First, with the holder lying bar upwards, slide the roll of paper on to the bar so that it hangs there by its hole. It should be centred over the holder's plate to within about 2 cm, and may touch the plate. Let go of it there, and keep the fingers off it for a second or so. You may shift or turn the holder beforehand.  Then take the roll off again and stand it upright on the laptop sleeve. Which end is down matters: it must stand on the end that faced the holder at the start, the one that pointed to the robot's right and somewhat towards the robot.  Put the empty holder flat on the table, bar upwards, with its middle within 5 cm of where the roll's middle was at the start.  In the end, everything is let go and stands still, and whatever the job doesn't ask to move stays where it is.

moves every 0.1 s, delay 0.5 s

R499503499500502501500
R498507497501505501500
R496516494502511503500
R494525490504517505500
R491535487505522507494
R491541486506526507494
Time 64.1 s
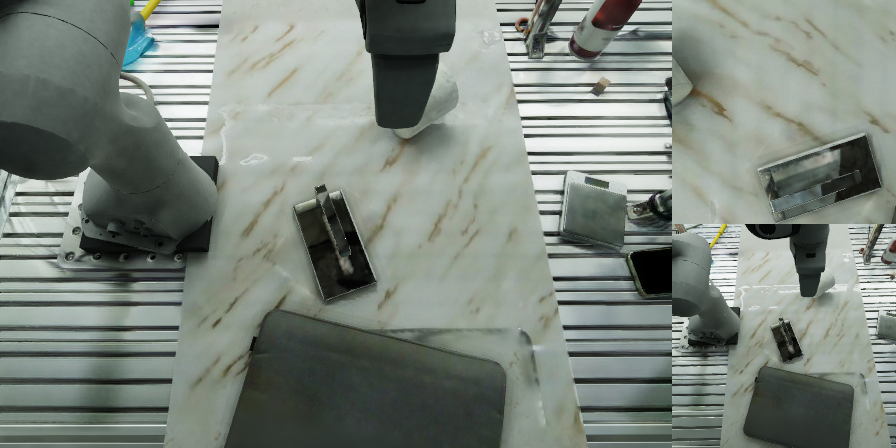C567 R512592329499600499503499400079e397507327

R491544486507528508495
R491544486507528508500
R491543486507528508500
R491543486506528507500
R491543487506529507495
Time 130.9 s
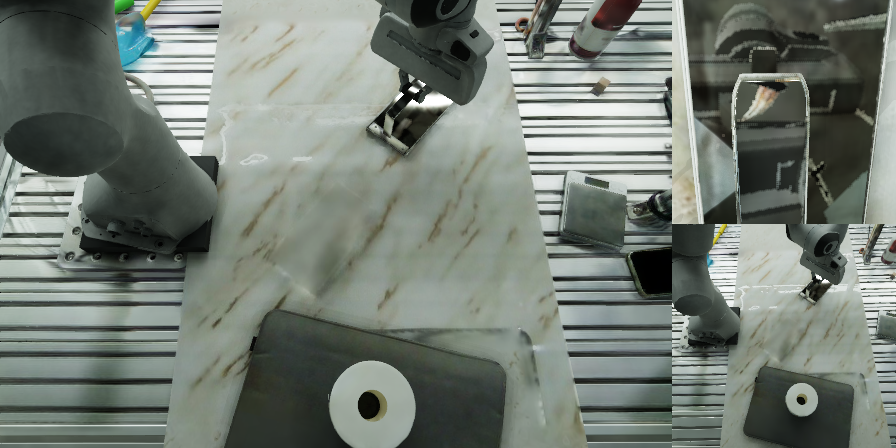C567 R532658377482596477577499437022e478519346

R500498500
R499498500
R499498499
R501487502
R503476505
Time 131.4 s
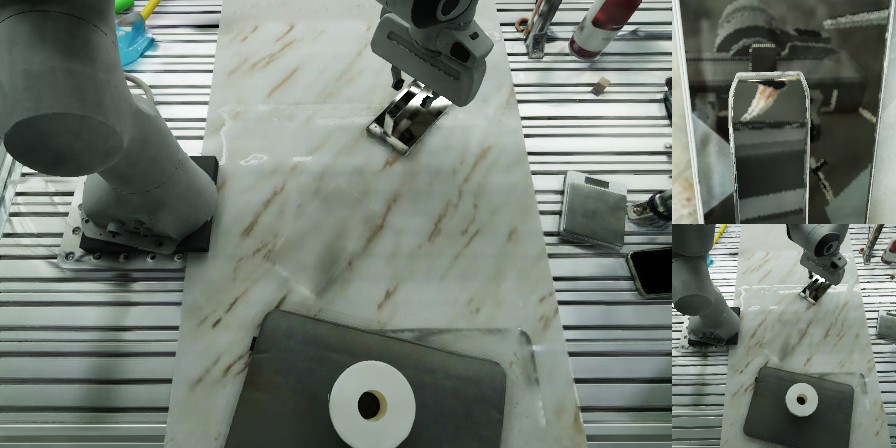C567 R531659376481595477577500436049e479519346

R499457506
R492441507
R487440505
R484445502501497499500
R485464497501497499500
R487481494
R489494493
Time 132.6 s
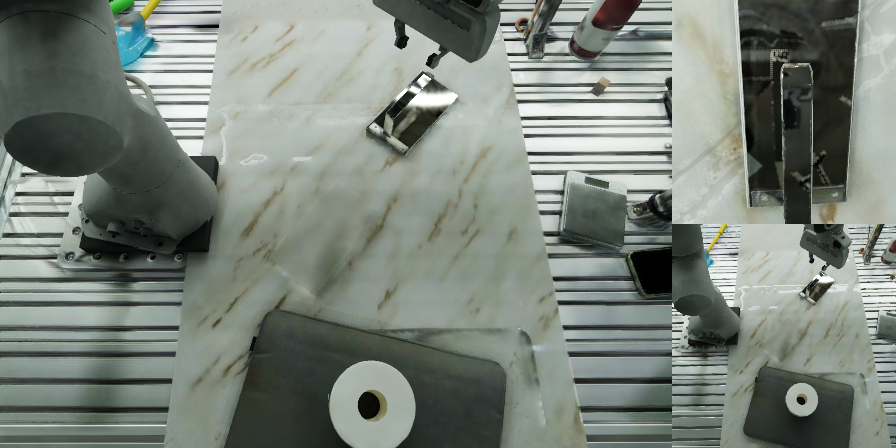C567 R530638380481595477576499435049e465510343

R503499501
R502501501
hold
hold
hold
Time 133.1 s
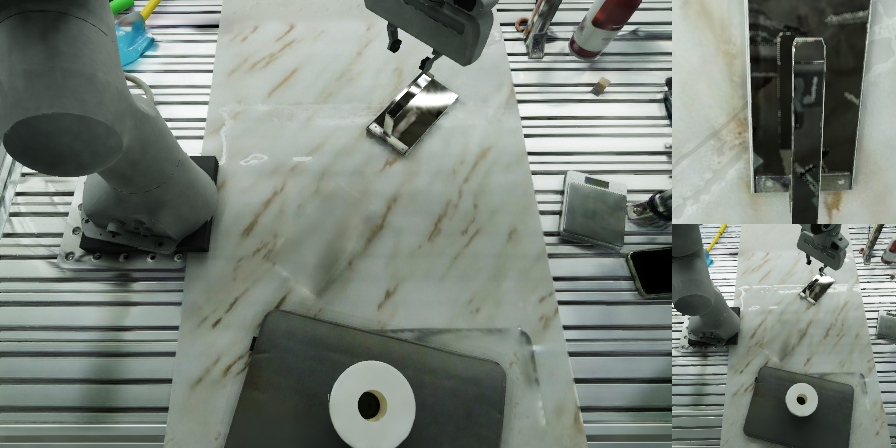C567 R528638378480595476577500436049e463509342

hold
hold
hold
hold
hold
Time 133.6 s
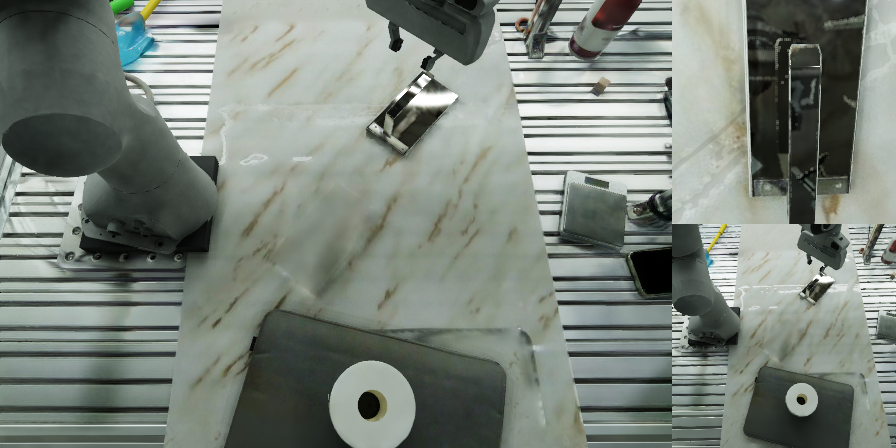C567 R528637379481596477577500436049e463509342

hold
hold
hold
hold
hold
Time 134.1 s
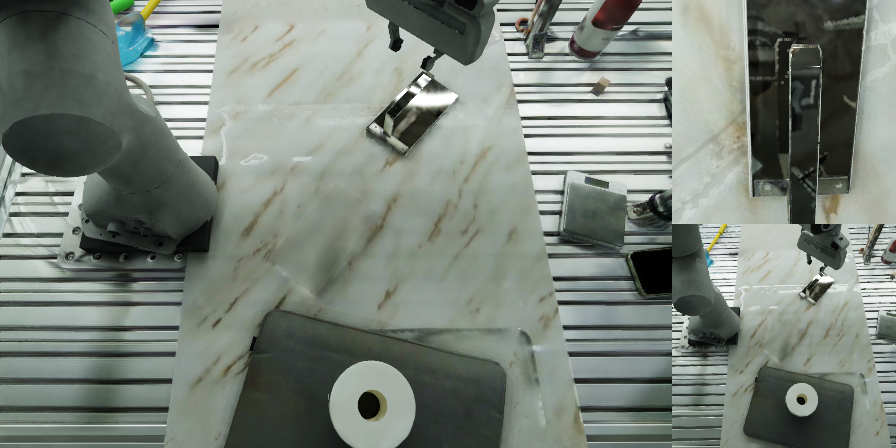C567 R528637379481596477577500436049e463509342

hold
hold
hold
hold
hold
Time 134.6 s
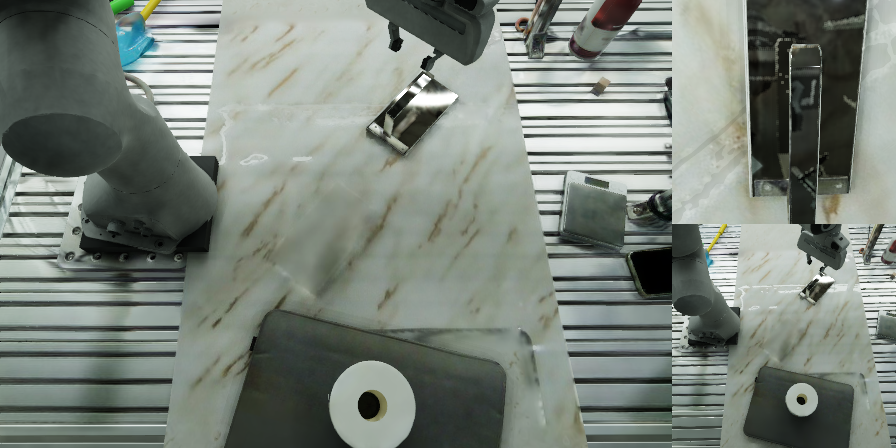C567 R528637379481596477577500436049e463509342

done
